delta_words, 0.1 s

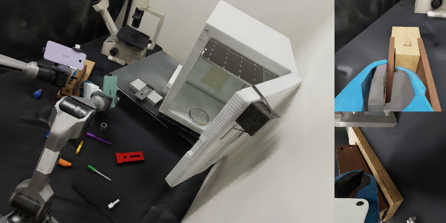R -127 809 873, -33 57 75, 23 82 -52, 0. L -210 776 940, -6 49 87, 100 4 5, 9. Camera 867, 26 66 71, 93 -37 0

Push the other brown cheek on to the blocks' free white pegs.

R left 3 near 1 tipaway 0 L right 10 up 1 near 1 cw 1 tipright 1 close 9
